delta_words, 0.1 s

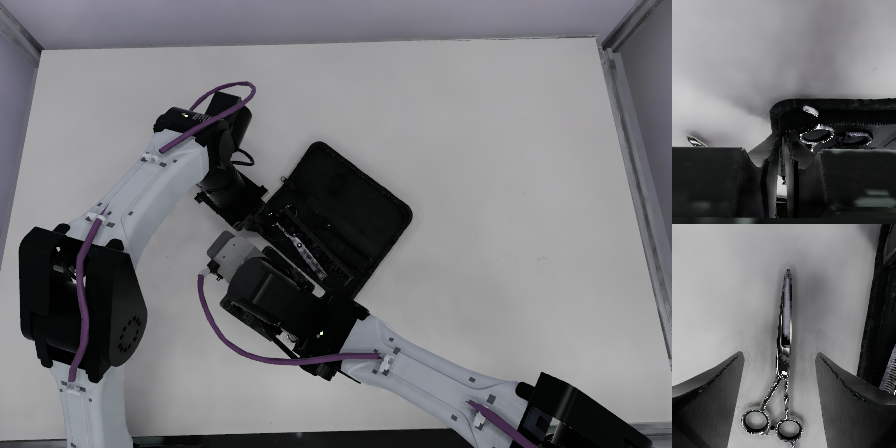R -111 718 100, -54 76 37, 59 2 81, 53. L -132 745 220, 14 98 -14, 66 1 75, 2. Camera 761, 0 96 29, 100 0 0

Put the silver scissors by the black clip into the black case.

R right 10 down 23 near 1 cw 2 tipright 2 open 1 L tipaway 0 close 2
